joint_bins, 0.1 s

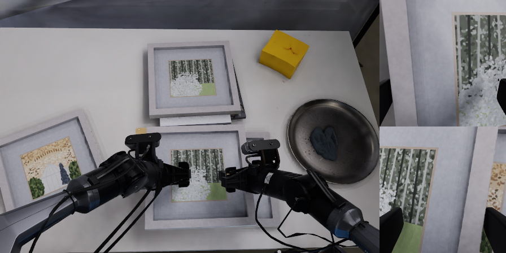R joints 35 69 -26 19 23 8, 219 -157 102, 40 35 -84, 15 -94 -32, 80. L joints -54 93 -54 -1 34 -47, 224 23 96, 24 -29 -93, -8 -96 28, 100. Camera 1 3 860, 42 -6 -91, -5 -100 4

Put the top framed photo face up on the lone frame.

138 135 122 117 125 144 200 134 121 136 125 127 134 255
